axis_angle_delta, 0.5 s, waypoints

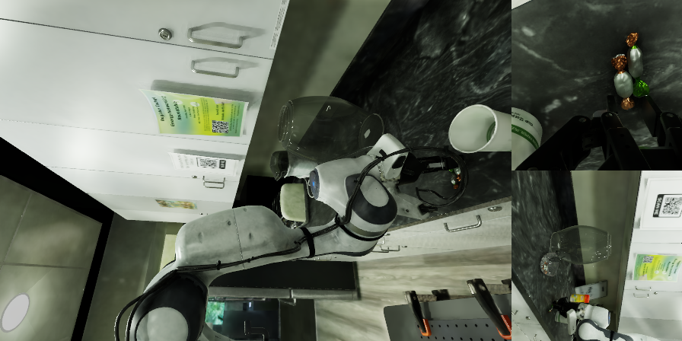R 468 -200 16, 20 -12 -97, 52 85 0, 31. Camera 131 -597 552, 54 83 -13, 0 -16 -99

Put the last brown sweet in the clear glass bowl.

position: 0.2 0.0 -0.5; rotation: -0.12 -0.85 -0.51 0.7; gripper: 0.0
